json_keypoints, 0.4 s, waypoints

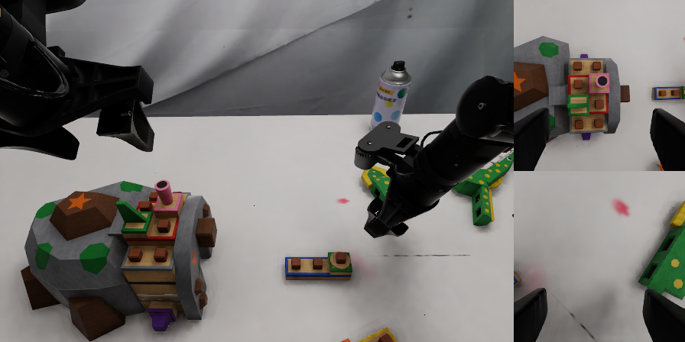R 365 -192 62, 23 21 -95, 70 -71 2, 71. L 283 140 281, 42 -15 -89, -7 -99 14, 75. Camera 27 -15 471, 73 4 -68, 0 -100 -5
{"right": {"points": [336.7, -217.5, 176.4, 332.6, -160.0, 61.7, 396.9, -224.8, 63.2]}, "left": {"points": [232.7, 158.7, 388.3, 279.8, 93.5, 287.4, 286.2, 187.1, 274.4]}}

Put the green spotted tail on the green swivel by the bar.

{"right": {"points": [364.0, -253.4, 168.8, 402.2, -196.0, 60.3, 424.0, -285.5, 59.7]}, "left": {"points": [232.8, 158.7, 388.2, 279.8, 93.5, 287.3, 286.3, 187.0, 274.3]}}
